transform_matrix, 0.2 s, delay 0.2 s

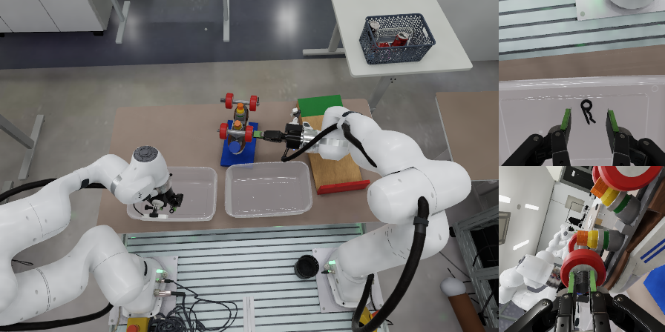R 448 -57 204, 17 98 2, 38 -5 -92, 17. L 229 293 50, -16 2 -99, 12 99 0, 46. Camera -146 5 1179, 43 -3 -90, -5 -100 1
right matrix: 0.910 0.377 0.172 0.448 -0.166 -0.049 0.985 -0.057 0.380 -0.925 0.018 0.204; gripper: 0.017
left matrix: -0.979 0.122 -0.162 0.229 0.120 0.992 0.024 0.293 0.163 0.004 -0.987 0.050; gripper: 0.046

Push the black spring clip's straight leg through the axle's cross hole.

right matrix: 0.910 0.379 0.170 0.449 -0.164 -0.048 0.985 -0.054 0.382 -0.924 0.019 0.203; gripper: 0.000
left matrix: -0.981 0.108 -0.159 0.226 0.107 0.994 0.016 0.290 0.160 -0.001 -0.987 0.039; gripper: 0.038
